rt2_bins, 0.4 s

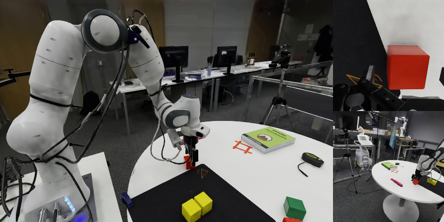R 539 -34 35, 0 0 -100, 30 95 0, 90. Camera 133 -577 584, 42 82 -38, 88 -47 -3

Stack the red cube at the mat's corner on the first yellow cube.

0 126 128 121 128 128 128 2
